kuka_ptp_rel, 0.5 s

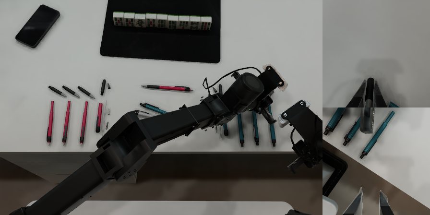R joints -14 61 46 -59 -5 -52, 205 -343 106, 27 1 -96, 59 -79 16, 23. L joints -58 157 126 0 1 2, 379 -301 25, 44 -74 -51, -86 -51 1, 10. Camera 0 1 850, 37 0 -93, 0 -100 0

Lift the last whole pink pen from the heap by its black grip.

R: PTP_REL {A1 -0.11, A2 0.24, A3 0.07, A4 -0.06, A5 -0.17, A6 0.39}
R: GRIP(23.5)
L: PTP_REL {A1 0.00, A2 -0.02, A3 -0.32, A4 0.31, A5 0.09, A6 0.03}
L: GRIP(21.4)
